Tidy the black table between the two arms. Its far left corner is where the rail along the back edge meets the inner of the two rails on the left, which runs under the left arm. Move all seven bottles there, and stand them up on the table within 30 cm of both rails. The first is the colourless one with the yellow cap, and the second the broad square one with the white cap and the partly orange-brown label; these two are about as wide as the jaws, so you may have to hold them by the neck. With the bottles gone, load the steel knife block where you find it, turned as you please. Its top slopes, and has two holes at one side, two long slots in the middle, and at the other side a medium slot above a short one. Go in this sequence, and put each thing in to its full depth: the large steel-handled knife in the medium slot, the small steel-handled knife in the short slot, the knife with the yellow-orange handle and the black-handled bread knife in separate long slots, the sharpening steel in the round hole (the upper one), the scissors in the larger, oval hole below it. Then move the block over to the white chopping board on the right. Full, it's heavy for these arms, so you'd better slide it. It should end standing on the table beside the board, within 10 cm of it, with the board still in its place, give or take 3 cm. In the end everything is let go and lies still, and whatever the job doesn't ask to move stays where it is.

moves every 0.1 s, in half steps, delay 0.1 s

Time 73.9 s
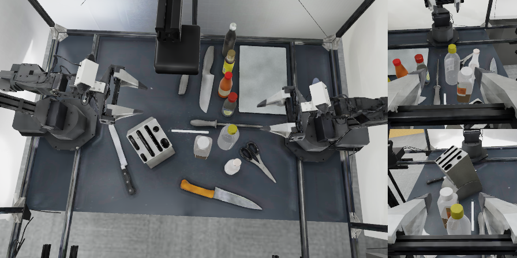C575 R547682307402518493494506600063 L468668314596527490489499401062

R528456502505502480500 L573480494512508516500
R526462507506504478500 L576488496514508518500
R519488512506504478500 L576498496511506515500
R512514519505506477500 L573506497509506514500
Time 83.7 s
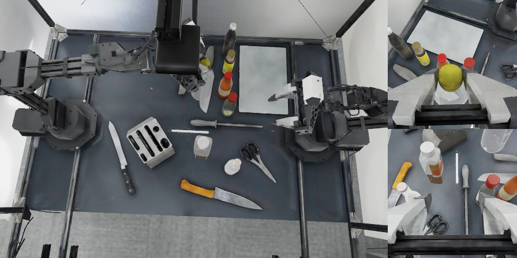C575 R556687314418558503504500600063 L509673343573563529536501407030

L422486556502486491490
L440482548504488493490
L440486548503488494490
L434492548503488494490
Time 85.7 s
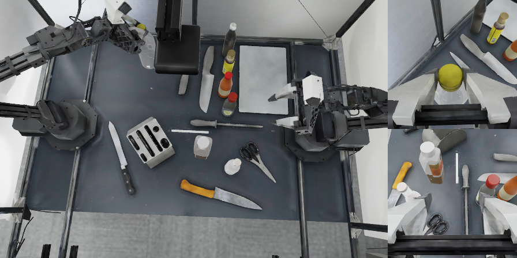C575 R556687314418558503504500600063 L462682379561561550563500422030

L430510550503486497490
L447504541503488497490
L447506541501486496490
L442510539501486496490
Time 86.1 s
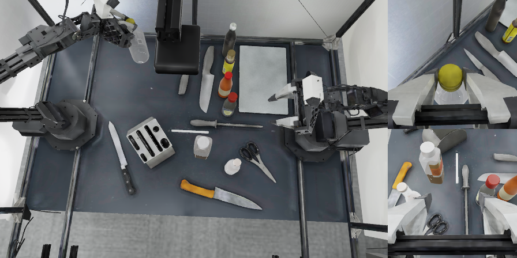C575 R556687314418558503504500600063 L452685386558561554568501427030

L431514548501482496490
L445508539503486497490
L448510539503484497490
L445516539501480499490
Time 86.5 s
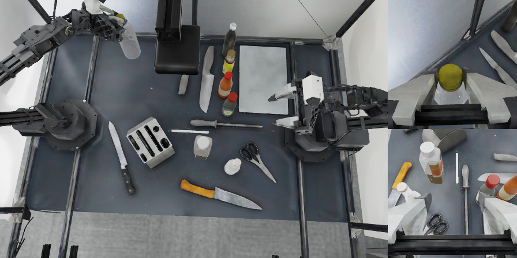C575 R556687314418558503504500600063 L443687392554561558573500432030

L434520548501476499490
L447516538501482499490
L448518539501480499490
L445526542501476499490
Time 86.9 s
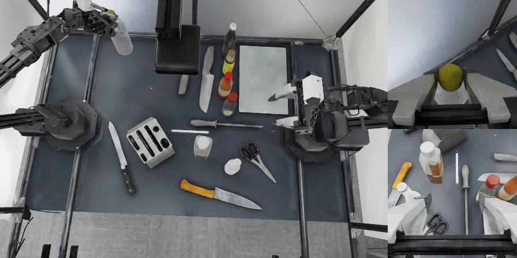C575 R556687314418558503504500600063 L433691399547560564580500441030

L436532550501472499490
L448526539500478500490
L449530538500478500490
L447536541500476500490
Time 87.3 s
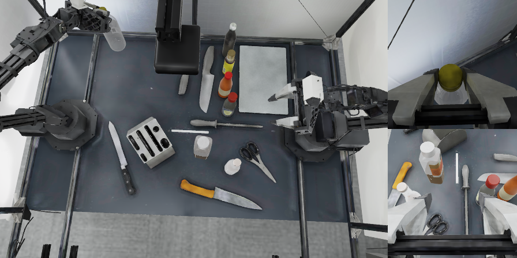C575 R556687314418558503504500600063 L425695405539560570587500452030

L441538544500474500490
L456526533500482500490
L473530521500488500490
L484536512501492499490
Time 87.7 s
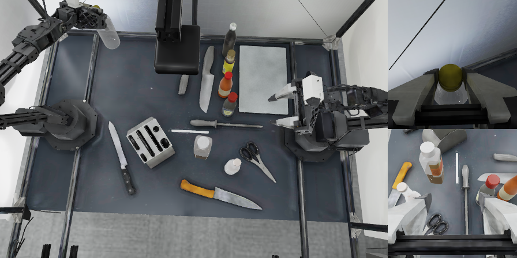C575 R556687314418558503504500600063 L417700411530560574593500462030

L485542511500494500490
L485532511
L488528508
L490524505
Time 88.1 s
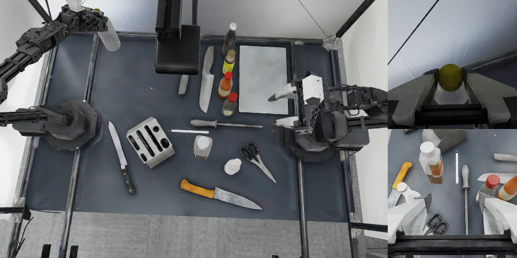C575 R556687314418558503504500600063 L416705412529560575593500464030

L493524505
L493522505
L493522505
L492522503
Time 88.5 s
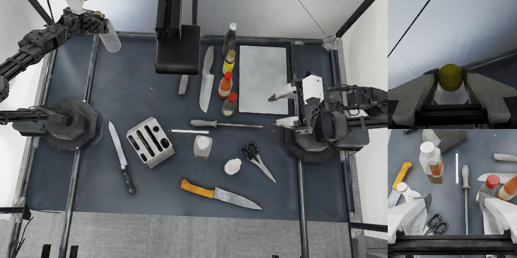C575 R556687314418558503504500600063 L416708412529560575593500464030

L492518503
L493512502
L493508502
L492506503
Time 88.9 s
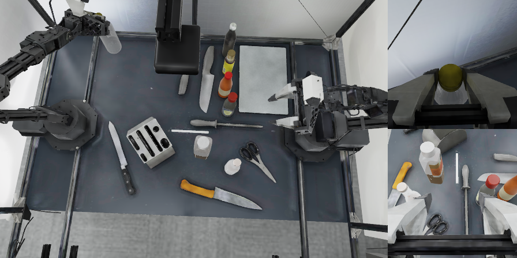C575 R556687314418558503504500600063 L416710412529560575593500464030

L493504505
L492506503
L494504503
hold
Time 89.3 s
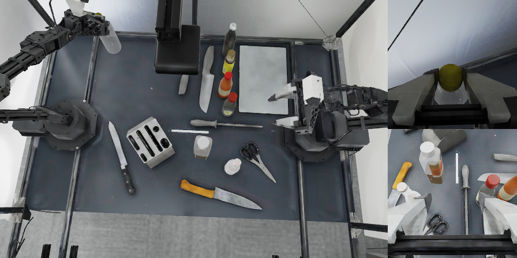C575 R556687314418558503504500600063 L415711412528560575594500465030

hold
hold
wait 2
L500500500500498500533
L500500500500500500533
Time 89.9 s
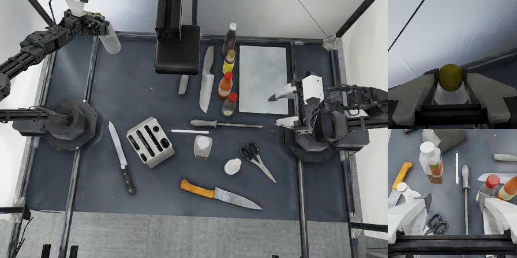C575 R556687314418558503504500600063 L415711413528560575594499466032

L501500499501502501527
L501502499500500500508
L500504497
L500504497
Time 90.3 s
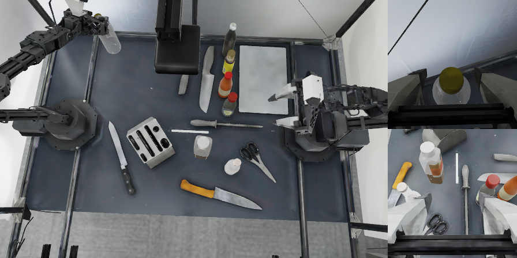C575 R556687314418558503504500600063 L415710413528559576594500466061

L501504496
L501504496
hold
L495486479
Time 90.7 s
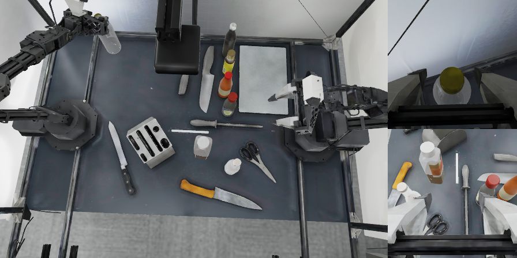C575 R556687314418558503504500600063 L415711413528559576594500466061

L490466464
L489452450499502501500
L490448442499504501500
L513468436499514501500
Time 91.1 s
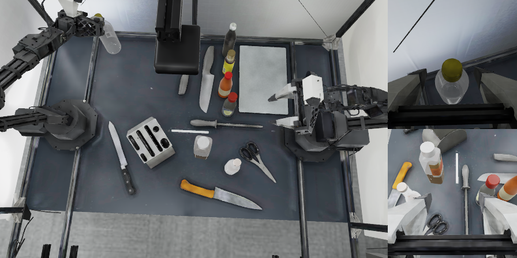C575 R556687314418558503504500600063 L413704407527559576594500466061

L535486432500522500500
L544500437497524500500
L549506437497526500500
L552510437497526500500
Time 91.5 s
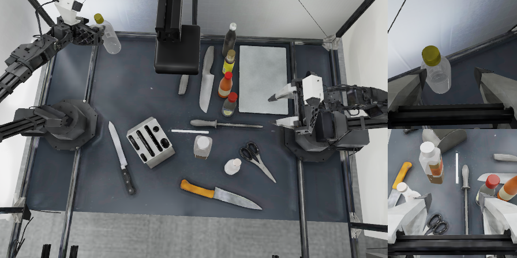C575 R556687314418558503504500600063 L418701396536559572590500456061

L556510435499530501500
L540510453497522503500
L539510454497520503500
L546510447497522503500
